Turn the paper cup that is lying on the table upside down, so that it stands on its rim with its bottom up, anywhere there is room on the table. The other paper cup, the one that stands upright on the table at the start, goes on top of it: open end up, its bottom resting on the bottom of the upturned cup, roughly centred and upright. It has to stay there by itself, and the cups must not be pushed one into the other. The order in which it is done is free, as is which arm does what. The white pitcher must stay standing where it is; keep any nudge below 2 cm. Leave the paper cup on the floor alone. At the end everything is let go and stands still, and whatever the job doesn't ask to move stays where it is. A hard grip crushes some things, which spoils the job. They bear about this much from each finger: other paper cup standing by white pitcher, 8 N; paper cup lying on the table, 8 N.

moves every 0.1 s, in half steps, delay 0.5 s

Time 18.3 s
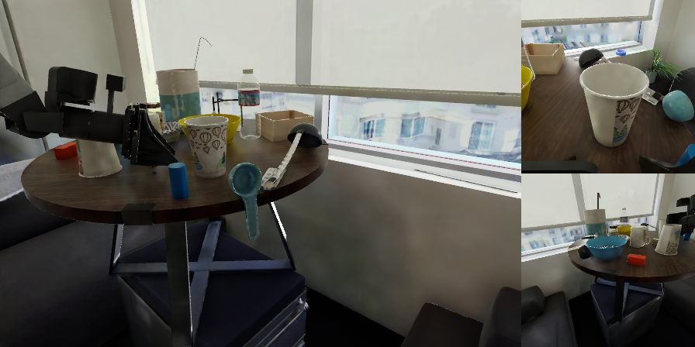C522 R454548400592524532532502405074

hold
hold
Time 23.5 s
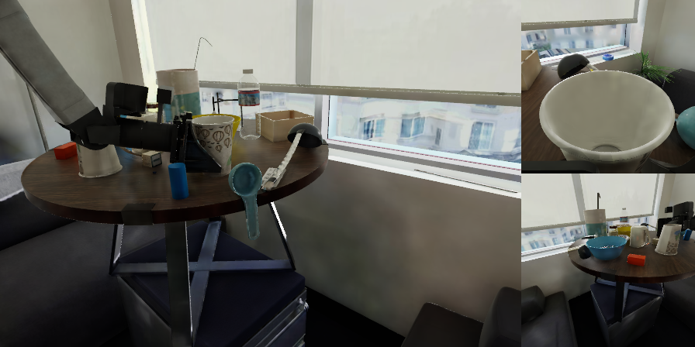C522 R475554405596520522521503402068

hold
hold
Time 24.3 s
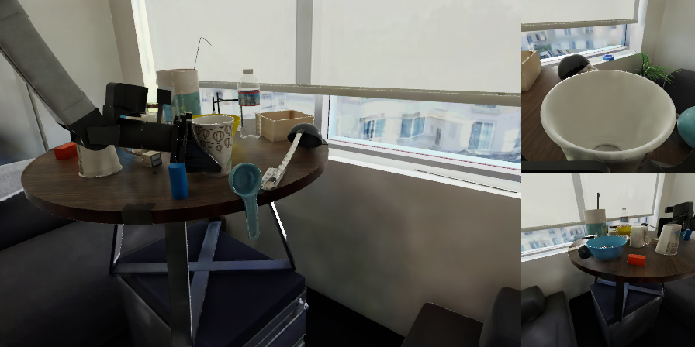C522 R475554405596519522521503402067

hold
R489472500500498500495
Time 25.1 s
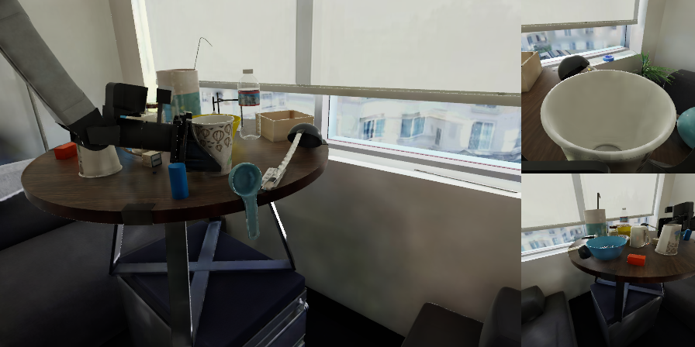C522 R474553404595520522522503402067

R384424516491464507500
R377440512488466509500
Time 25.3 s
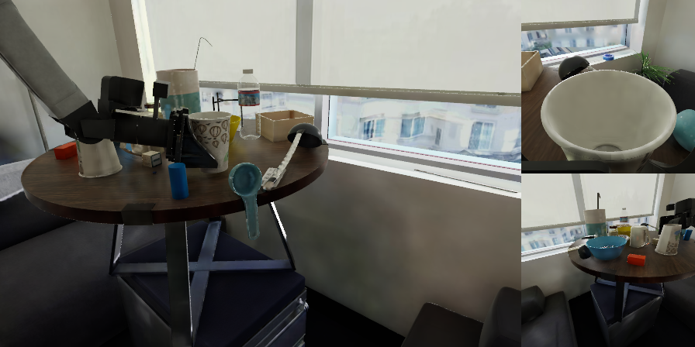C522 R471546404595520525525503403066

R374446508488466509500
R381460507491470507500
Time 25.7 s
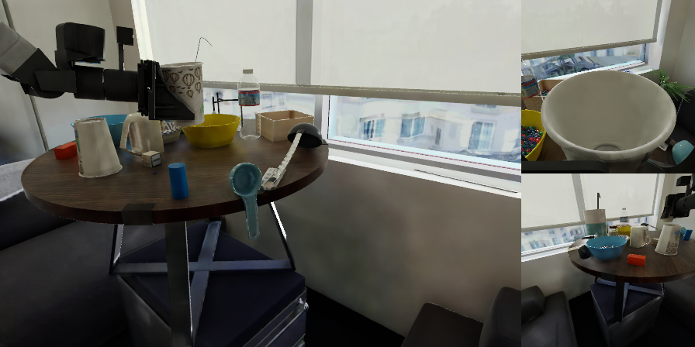C522 R458524408590514541541506409067

R403498498489476507500
R401502497492476506500
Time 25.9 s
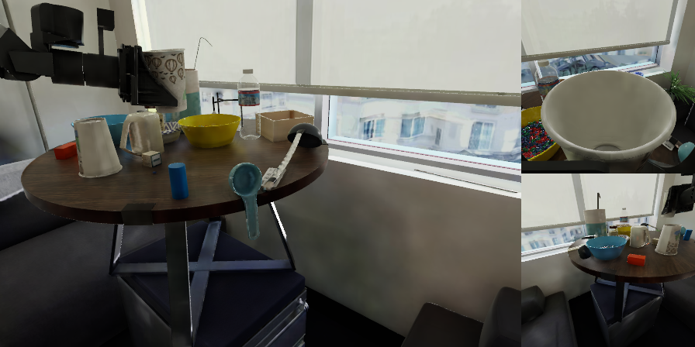C522 R446516409585515550550506414067

R401502497492474504500
R404514496495472502500
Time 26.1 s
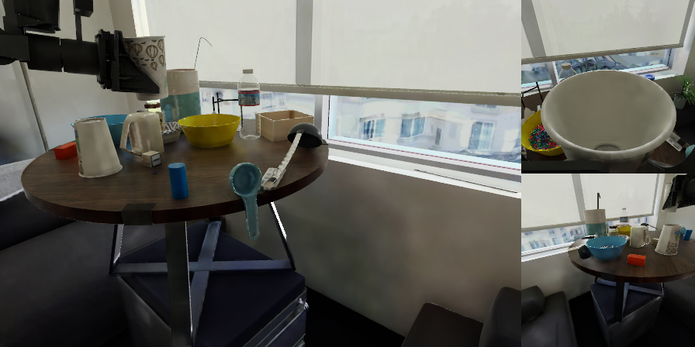C522 R440513410582515555555506417067

R410526496495470502500
R421532495495472502500
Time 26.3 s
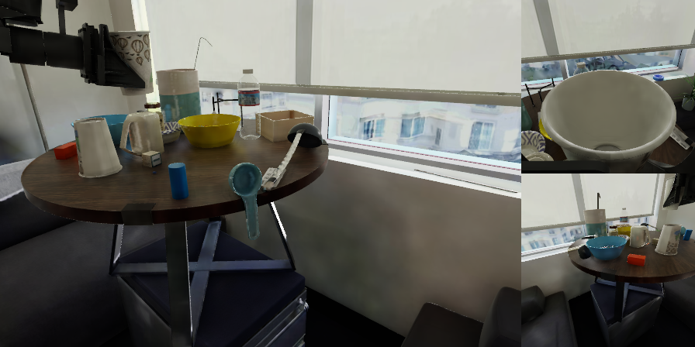C522 R433512411578516560560505420067

R442536496497478501500
R462528499502484501500
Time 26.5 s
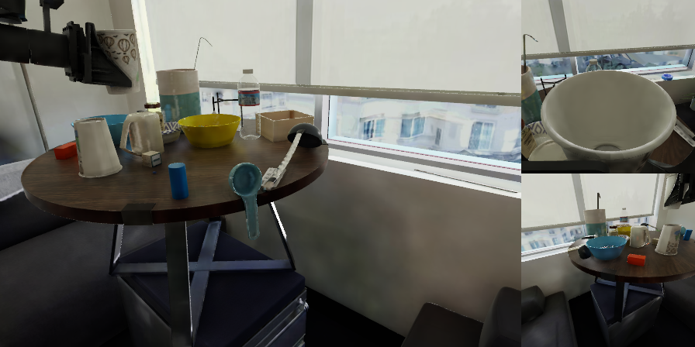C522 R425512412574517565565505424067

R475522500505488498500
R482506504507492498500
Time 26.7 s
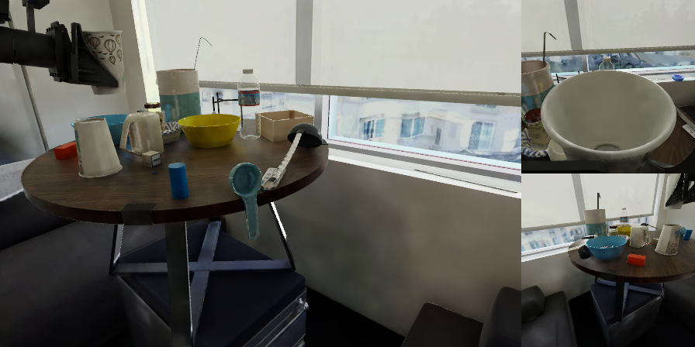C522 R417514411568519571572504431067

R485500505508494496500
R489500507507496498500
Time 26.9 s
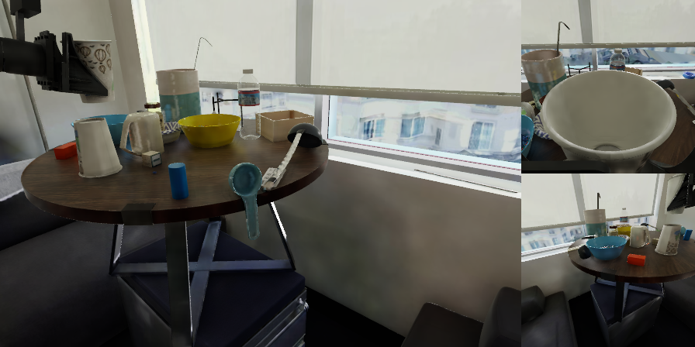C522 R413518411564521574575504434067

R492508506505496498500
R492512504
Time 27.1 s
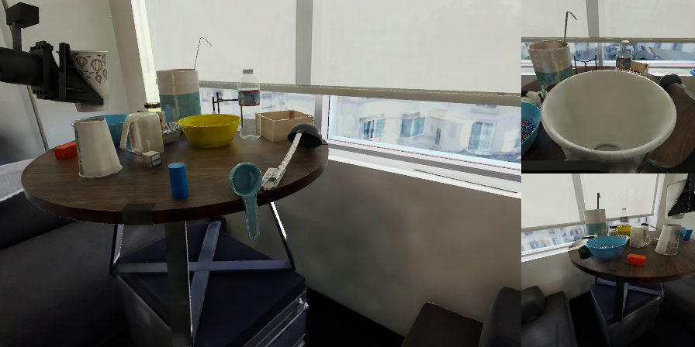C522 R412522410562523575577503436067

R492512504
R492508504
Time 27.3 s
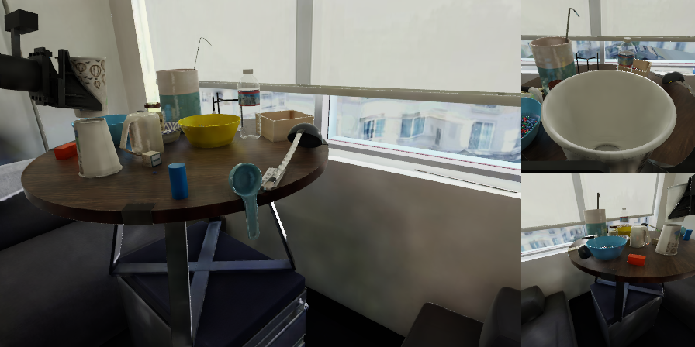C522 R411522410561521576577504437067

R492506504
R493502502
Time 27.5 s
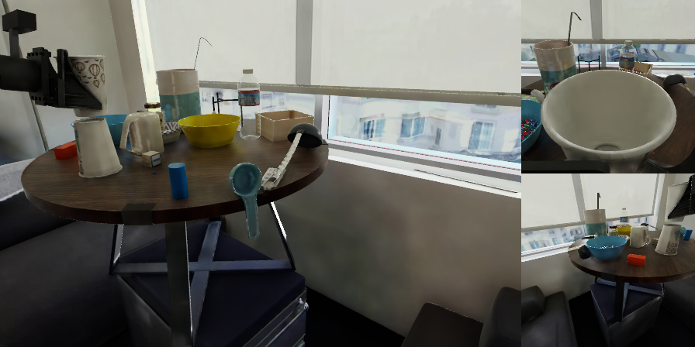C522 R411524410561520577578504437067

R493500502
R493500502
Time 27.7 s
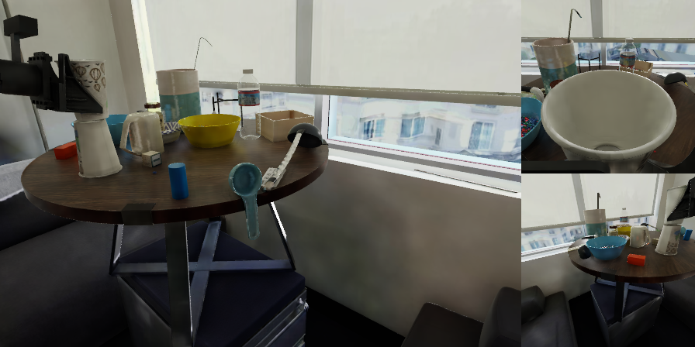C522 R411525410561521577578504437067

R493500502
R493500502
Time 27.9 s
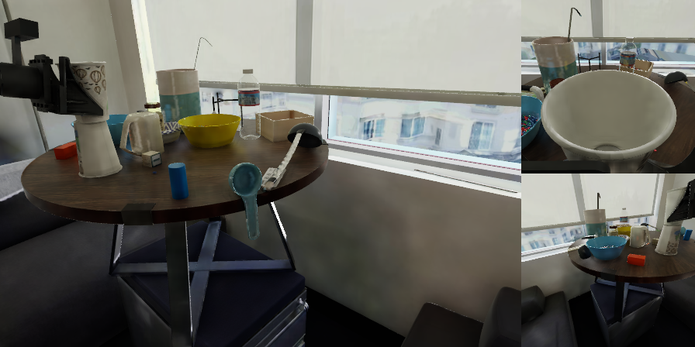C522 R411526411561520577578504437067

R493500502
R494502500
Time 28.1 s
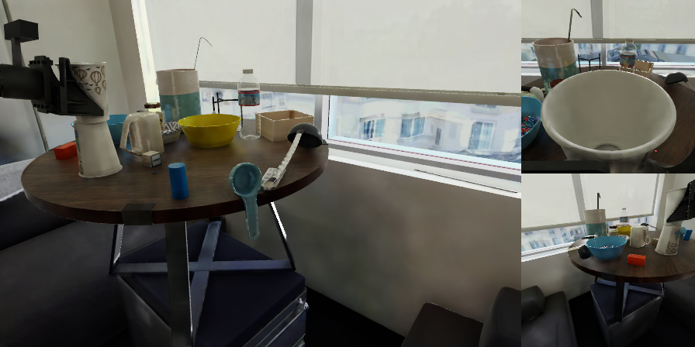C522 R411525411561519577578504437067

R494500500
R496500499
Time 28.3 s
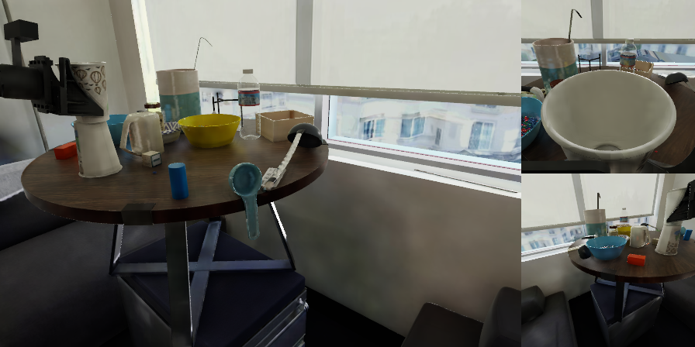C522 R410525411561519577578504438067

hold
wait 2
R498502499499500502514
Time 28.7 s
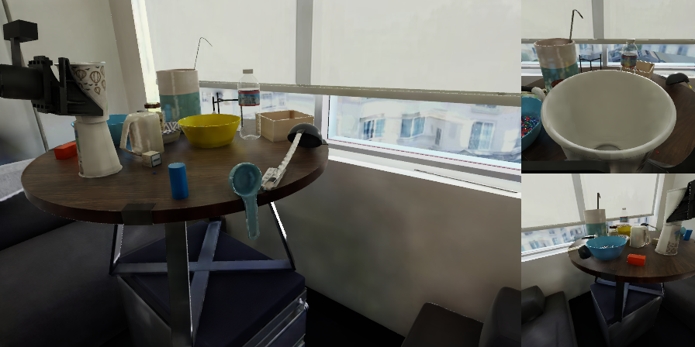C522 R410525411560519577578504438067

R499502497499500502508
R499500497499500502506
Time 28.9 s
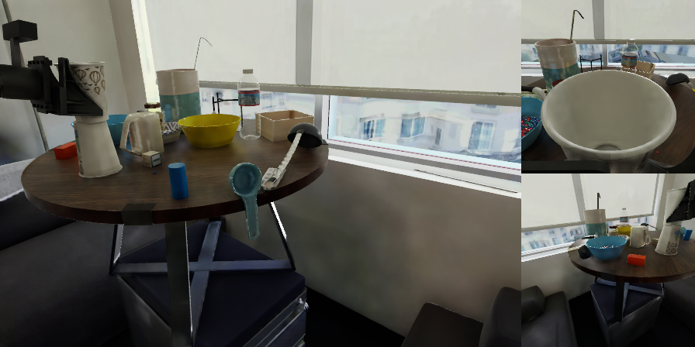C522 R410525411560519578578504438068

hold
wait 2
R496500492
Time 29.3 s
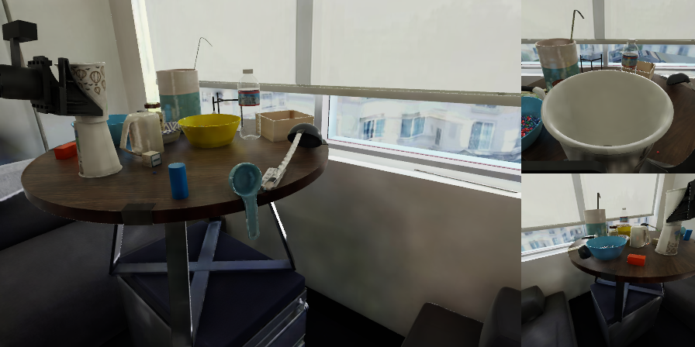C522 R410526411560519578579504438075

R490496486504500499500
R480492474507498498500
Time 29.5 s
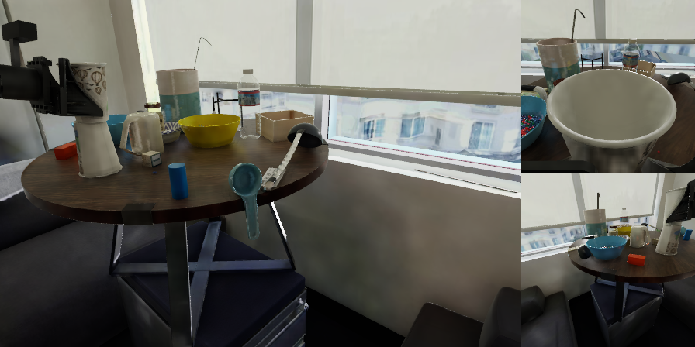C522 R410526411560519578579504439075

R472492465510496497500
R468478459514494496500
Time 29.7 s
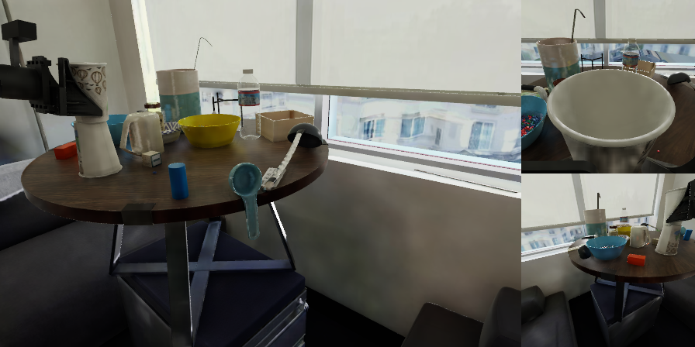C522 R410526411560519578579504439075

R467472461518494496500
R472470467518496496500
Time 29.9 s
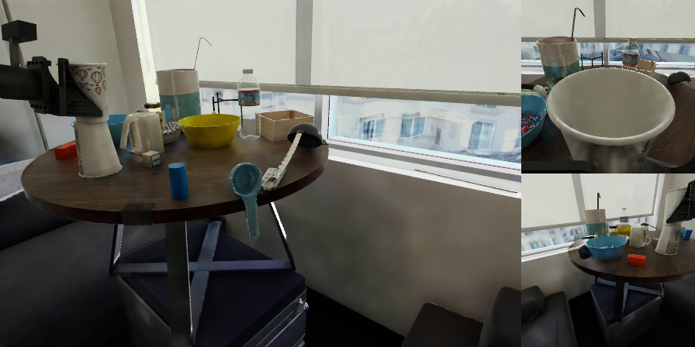C522 R409526410560519578579504439075

R471458468524494493500
R472444467528494493500
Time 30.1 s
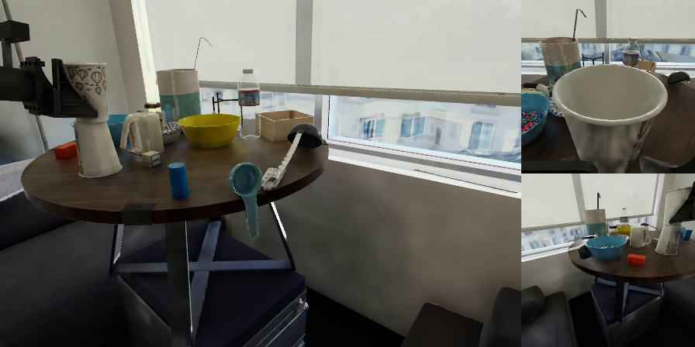C522 R406525406558517579580505440075

R481452476523498495500
R491470490514498496500
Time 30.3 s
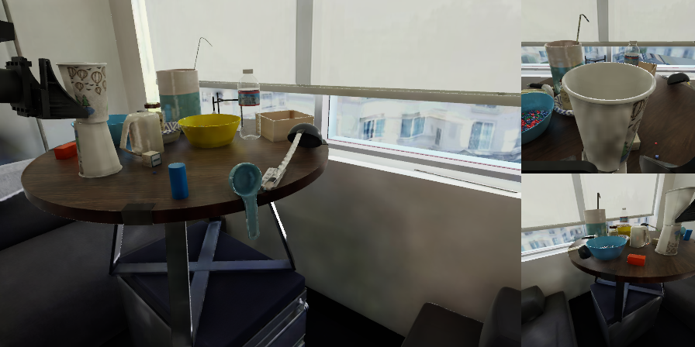C522 R404523403557513581581506441075

hold
R504506501
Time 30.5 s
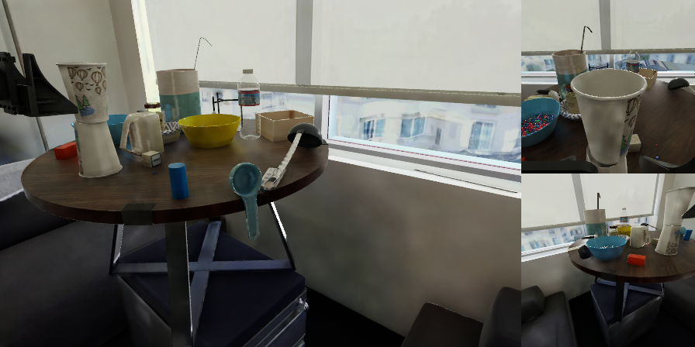C522 R401521400556508583582508444075

R504504501
R504500501
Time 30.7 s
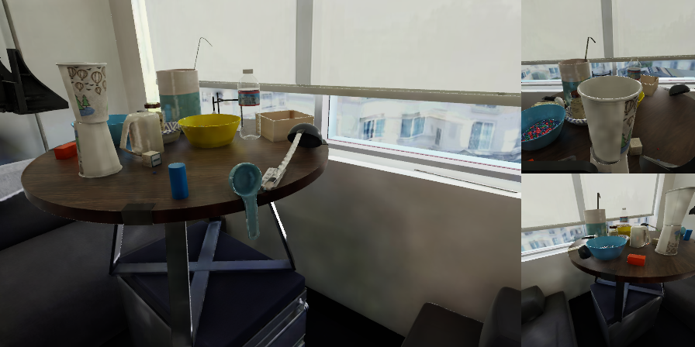C522 R399515397555499584583511446075

R504500501
R504498501
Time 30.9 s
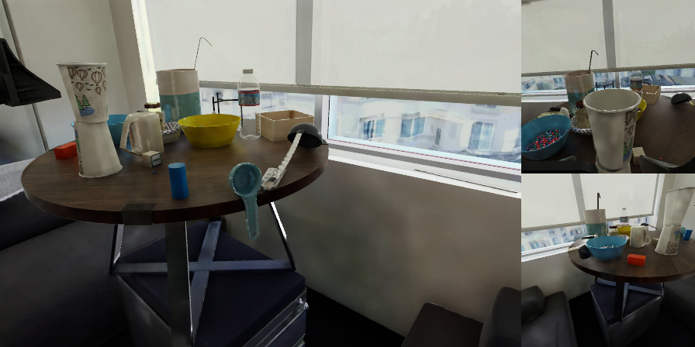C522 R398514397554498584584511446075

R504496501
R502496501
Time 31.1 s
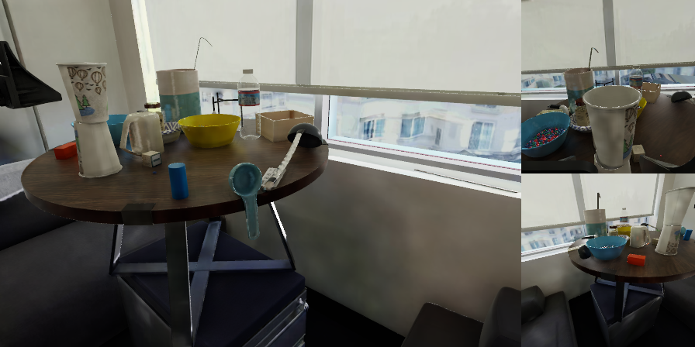C522 R398515397554499584584511446075

R500494500
hold
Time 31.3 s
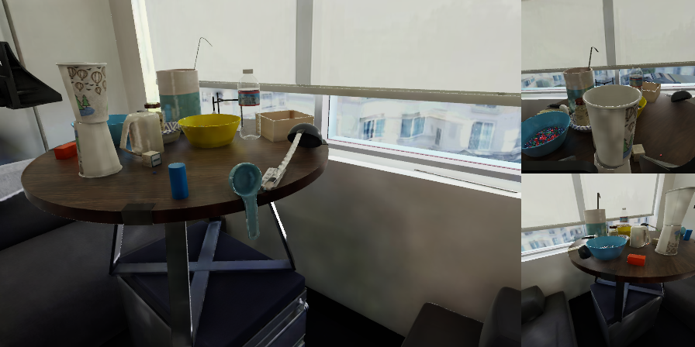C522 R398516397554500584584511446075

hold
hold
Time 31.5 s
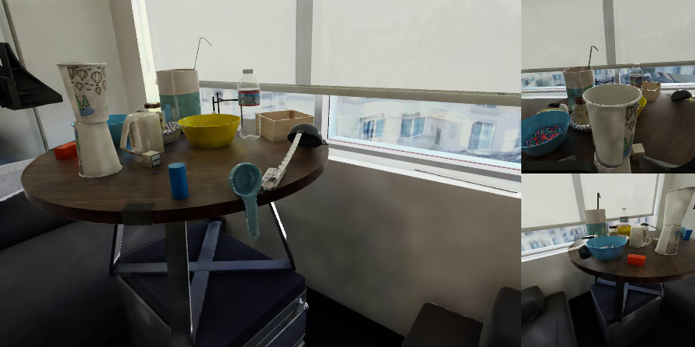C522 R398516397554500584584511446075

hold
hold
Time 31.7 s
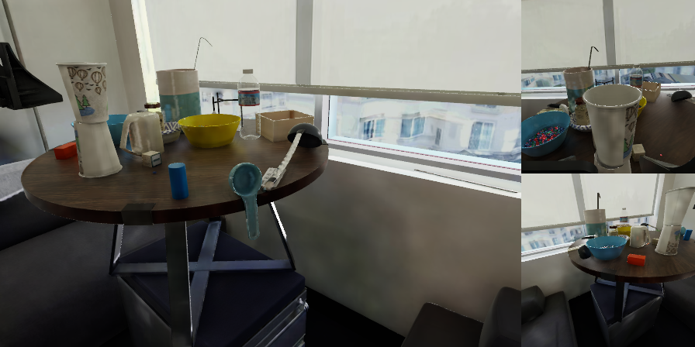C522 R398515398554499584584511446075

hold
hold
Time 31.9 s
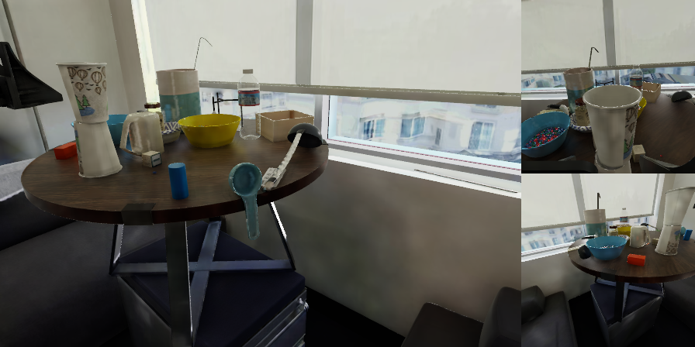C522 R398515398554499584584511446075

hold
hold
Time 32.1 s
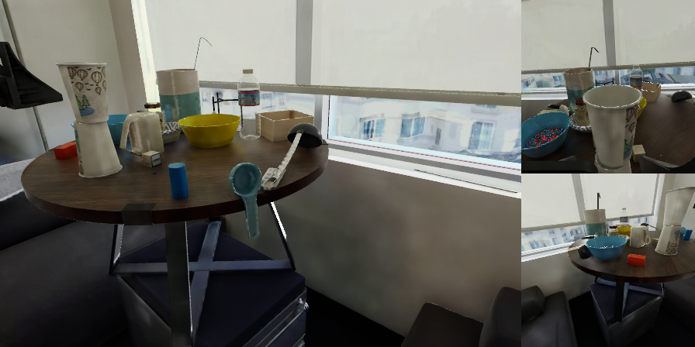C522 R398515398554499584584511446075

hold
hold
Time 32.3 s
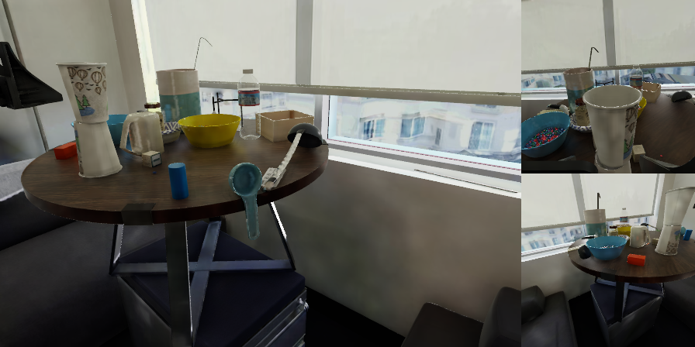C522 R398515397554499584584511446075

hold
hold
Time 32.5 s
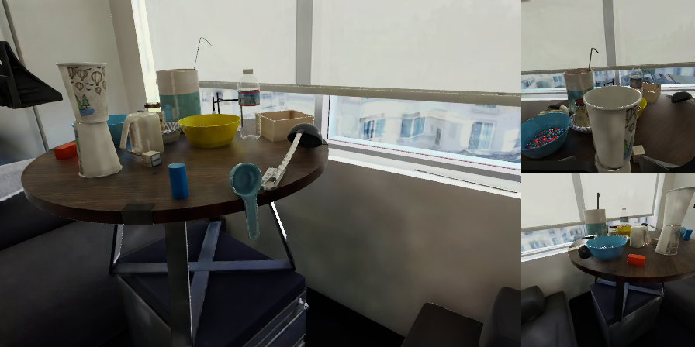C522 R398515397554499584584511446075

done
